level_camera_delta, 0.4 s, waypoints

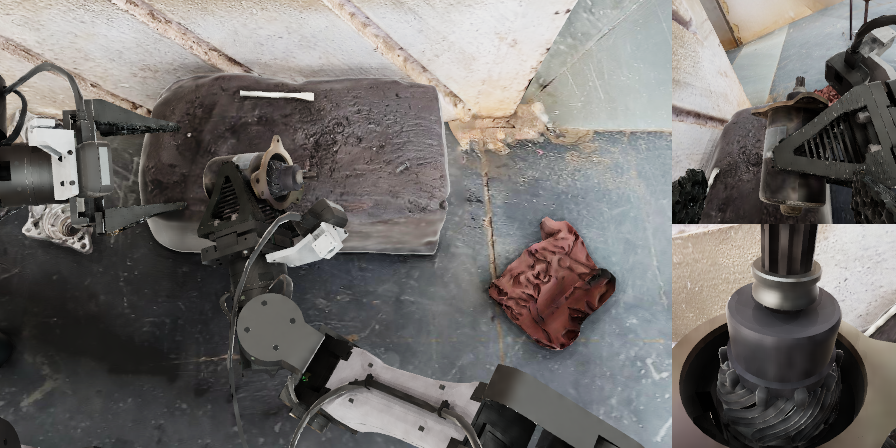R -76 629 288, -18 -7 98, 47 87 15, 55. L -141 571 274, 96 21 18, 11 32 -94, 73. Camera 871, 3 93 36, 100 -3 0

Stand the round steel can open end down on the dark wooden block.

R503475497507499511459 L500499497498500501499
